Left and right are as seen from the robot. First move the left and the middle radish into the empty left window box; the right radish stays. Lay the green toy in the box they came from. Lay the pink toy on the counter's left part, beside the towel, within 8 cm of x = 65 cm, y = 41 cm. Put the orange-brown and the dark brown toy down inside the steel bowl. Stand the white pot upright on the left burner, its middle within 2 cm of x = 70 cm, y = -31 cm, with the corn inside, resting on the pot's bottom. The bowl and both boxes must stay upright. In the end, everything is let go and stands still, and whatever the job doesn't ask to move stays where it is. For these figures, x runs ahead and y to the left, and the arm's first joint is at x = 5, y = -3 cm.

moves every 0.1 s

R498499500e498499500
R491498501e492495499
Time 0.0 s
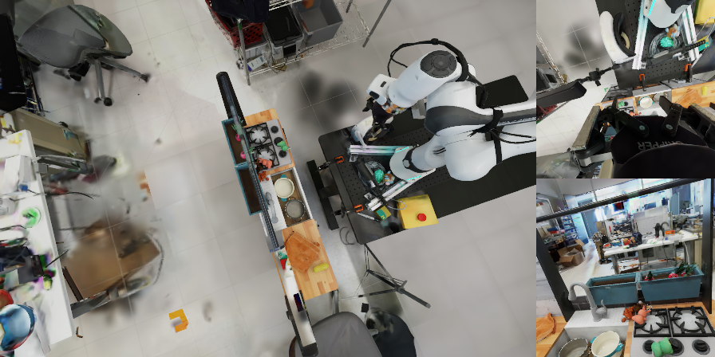C581 R594695332499600503513503401090e712607312

R479495502500499502500e481489497
R464493504500498503500e468483496
R448491504500497504500e453477494
R435492505500496504500e438472492
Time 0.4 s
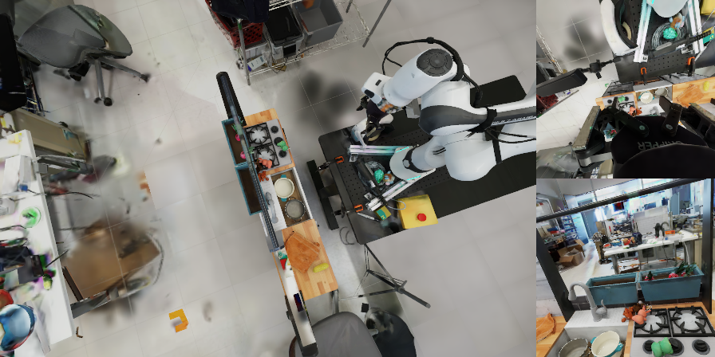C581 R586693332494600503514504401090e706604311

R422495506501495504500e423471491
R410500507501494505500e410473492
R400508506500493505500e400477494
R392517504499493506500e391484497
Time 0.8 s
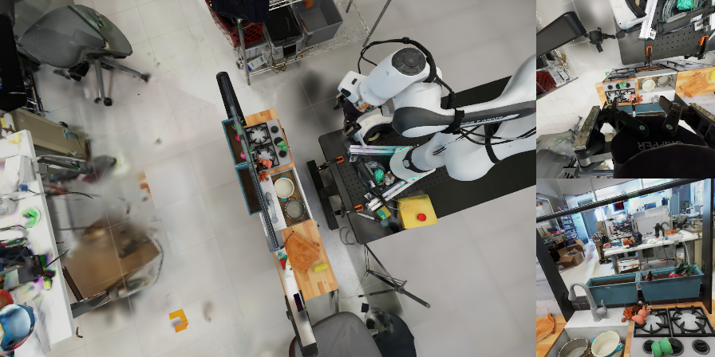C581 R565692332487599504518506402090e689598309

R386526502499492506500e385494500
R383536500498492507500e382504504
R382545497497492507500e382515507
R384554495496493508500e385526511
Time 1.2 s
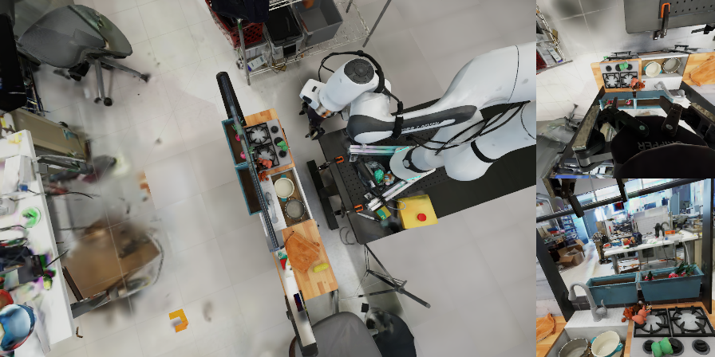C581 R531702330477597501525507403090e655597309

R389561494495493509500e390536514
R395567494495494509500e398545516
R404570494494496509500e407552518
R414570495494497509500e417556519
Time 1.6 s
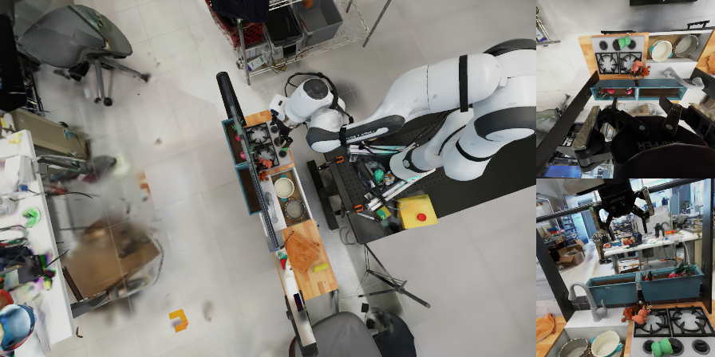C581 R503721327469595495529505405090e628608313

R424567496493498509500e428558519
R434562498494500509500e440556518
R444555499494501508500e451553516
R454546500495501507500e461547514
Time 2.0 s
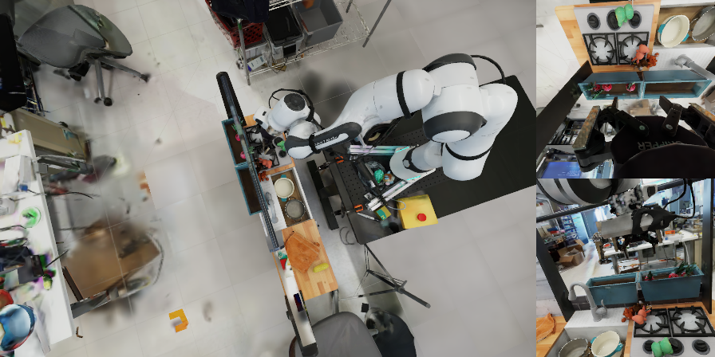C581 R487741325463592491529502404090e611622317

R464535501496501506500e471538512
R473522501497500505500e481527509
R482510501497500504500e489516506
R488501501498500503500
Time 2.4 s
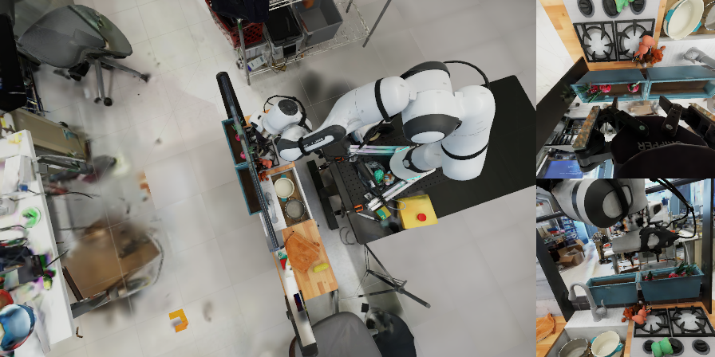C581 R481749325460591489527501404090e604631318

R491497501498499503500
R494496500
R495497500
R496498500
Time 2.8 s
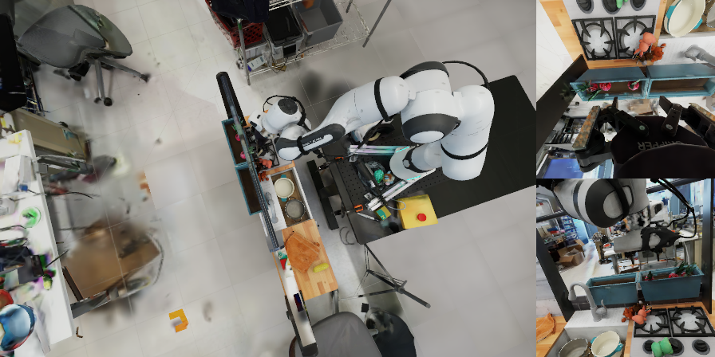C581 R480748325459590488528500404090e604631319

R497499500
R498500500
hold
hold
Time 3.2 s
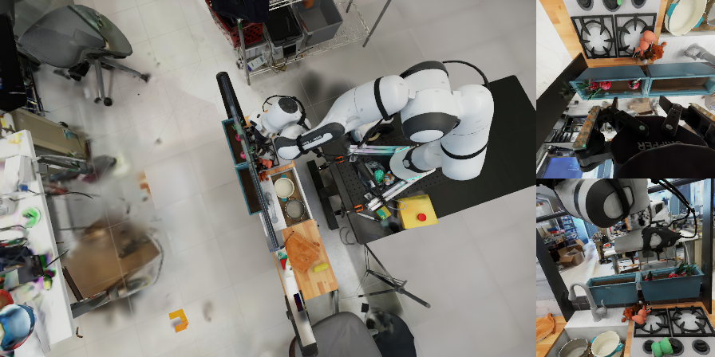C581 R479748325458590487528500404090e604631319

hold
hold
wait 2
R489509498501500499468
R478519495501500499468
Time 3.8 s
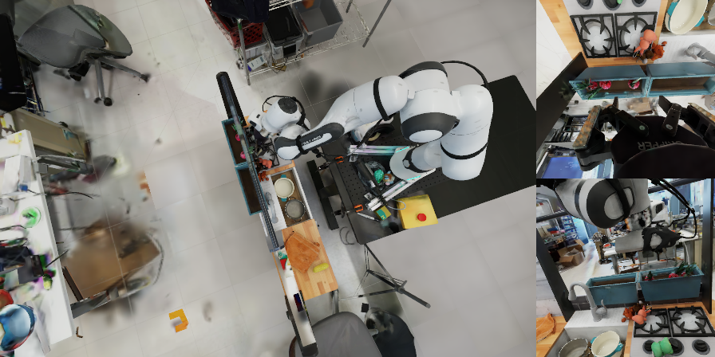C581 R478749325457590487528500404083e603633319

R476522494501499499470
R471529492502499498481
R468533492502499497491
R469529494503499497500
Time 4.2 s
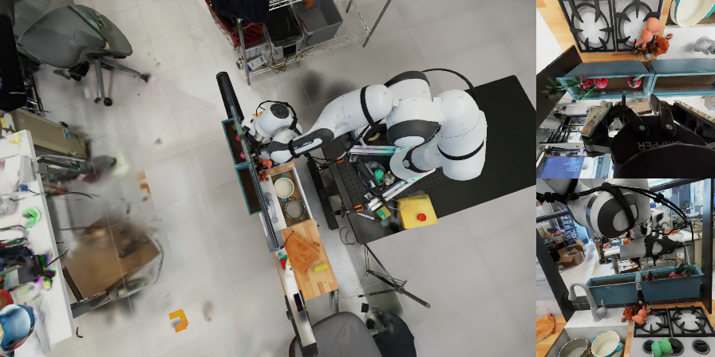C581 R471756322457589486530500405058e598641319

R474531496503500497500
R480533498503500497500
R487525500503501497500
R492524501502501497500
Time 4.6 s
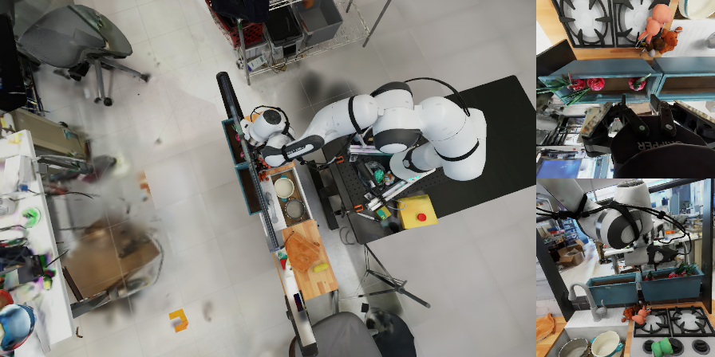C581 R466764321458590486531500405059e594651317

R495522502502501497500
R498521502502501497500
R499516501502501497500
R499514501502501497500
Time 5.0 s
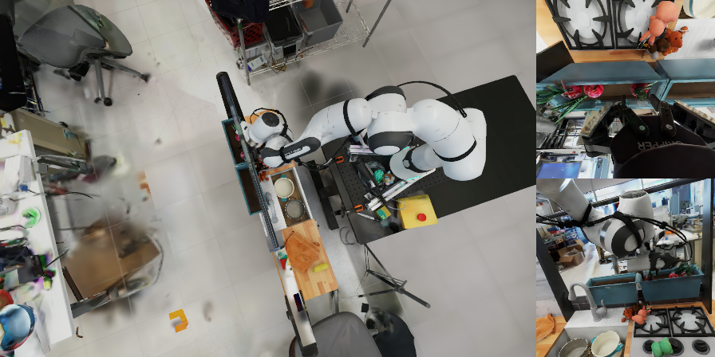C581 R465770321458590486530500405059e592656317

R499512500503500498500
R500511500503500498500
R500511500503500498500
R500511500503500498500
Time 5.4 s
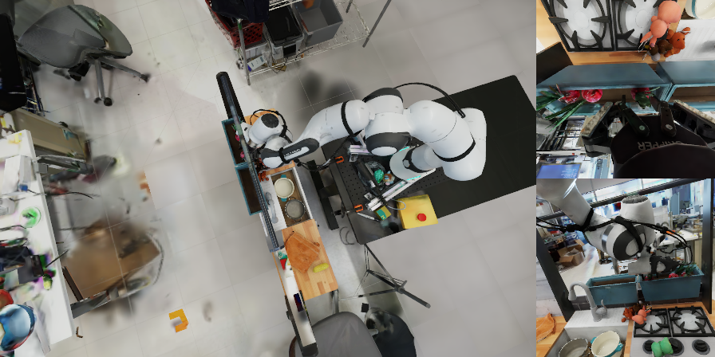C581 R465773322459590486530499405059e591659318

R499511500503500498500
R499510500503500498500
R499508500503500499500
R500505500503500499500
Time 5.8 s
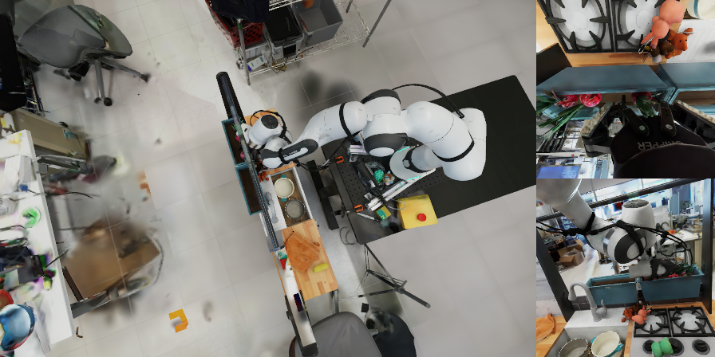C581 R465775322459590486530499405059e591661318

R500502500
hold
hold
hold
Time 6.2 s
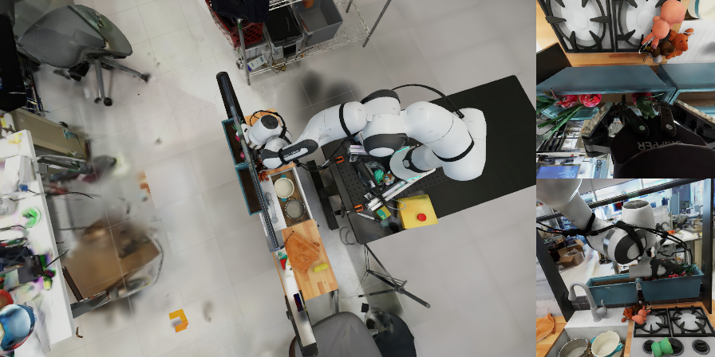C581 R465776322459590486531500405059e591661318

hold
R500501500501501499460
R500501501501501499460
R500501502500501499460
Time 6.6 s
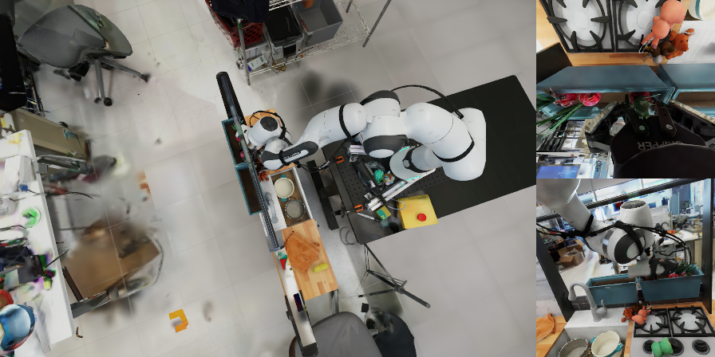C581 R465776321459591488531502405044e591661317

R500501502500501499460
R501501501500501499460
R501501500500500499460
R501501499500500499460
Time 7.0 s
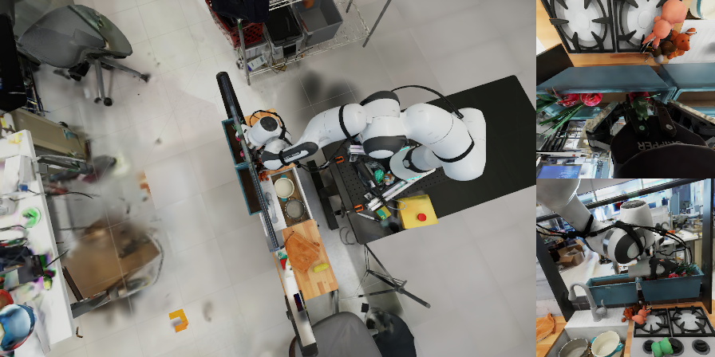C581 R464776322459591489530502405042e591661316

hold
hold
hold
hold
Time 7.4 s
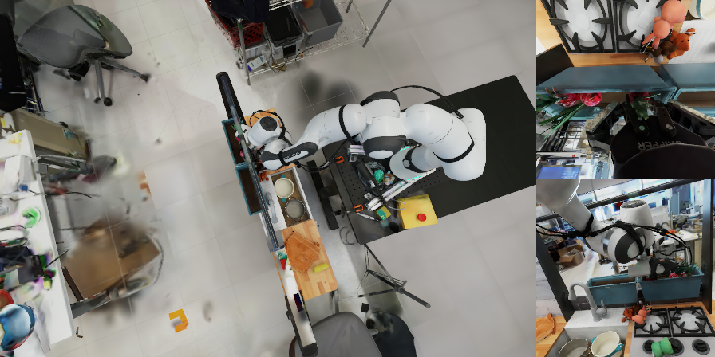C581 R464776322460591489530502405042e591661316

R504485500
R506469500
R509451497
R514437494
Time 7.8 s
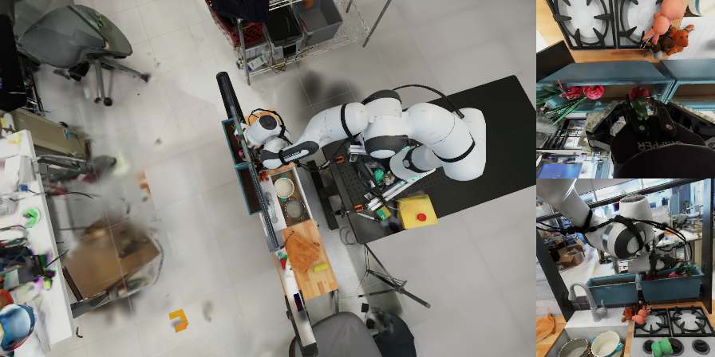C581 R463770322459590489530502405042e591658316

R522442480
R528453468
R531468463
R532482458
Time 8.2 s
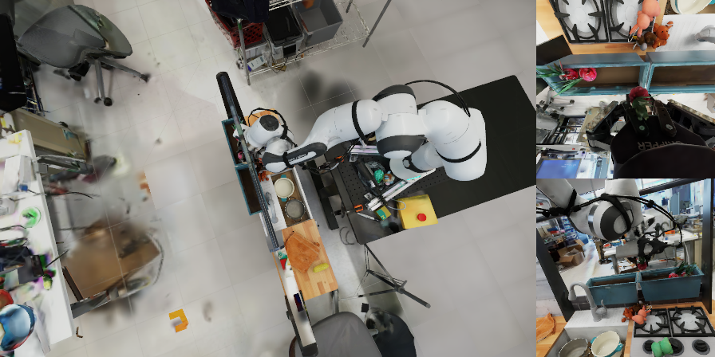C581 R465758313459591488530501405042e594647312

R530489458
R528492458
R523492472
R522491472
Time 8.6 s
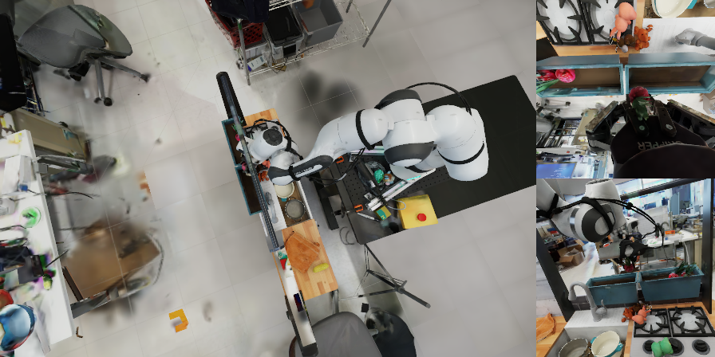C581 R470758299461591488530500405042e596643305

R521490470
R522489464
R519489473
R519492470
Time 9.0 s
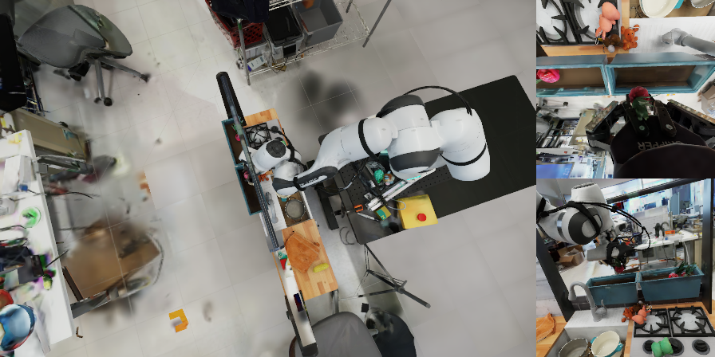C581 R473758289461591488530500405042e597641300

R519496469
R517497473
R515507475
R512515480
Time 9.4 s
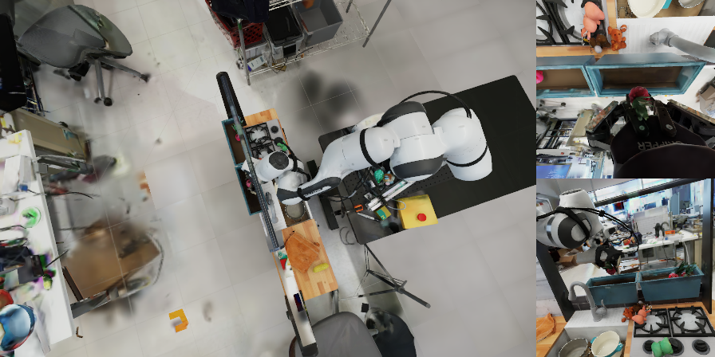C581 R476760279462592488530500405042e598641295

R507524489
R503528496
R499527500
R496517501500500503490
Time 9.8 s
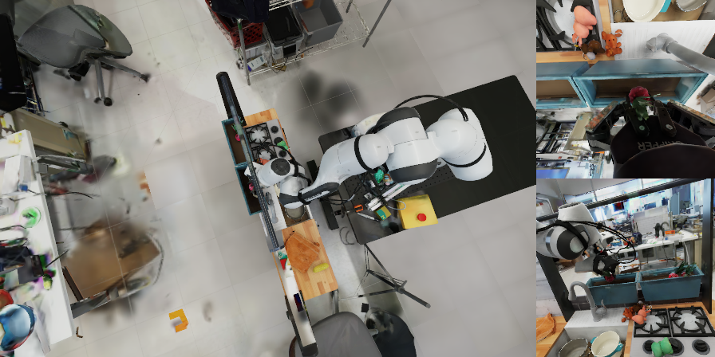C581 R478768277462592489530501405042e596645293

R493512500500500503490
R493508499499500503490
R493507499499500503490
R493507499499500503490
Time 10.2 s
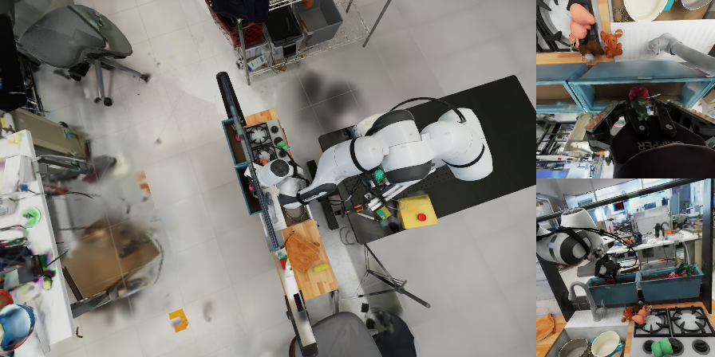C581 R477772277462592489530501405042e595648293

R493507499499500503490
R494507499499500503490
R494507499499500504490
R494506499499500504490
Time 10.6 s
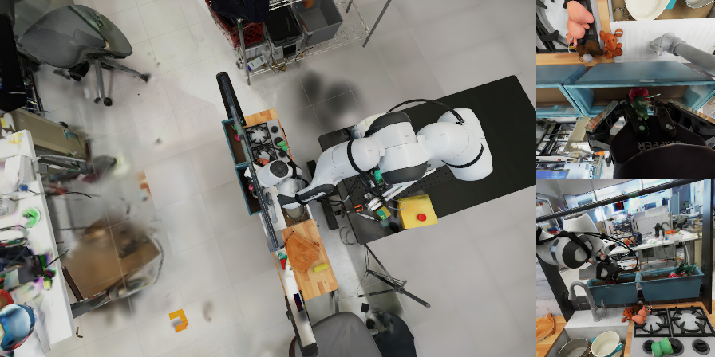C581 R477775277462592490530501405042e594651293

R495503499499500503490
R495500498499500503490
R495497498499500503490
R496496498499500503490
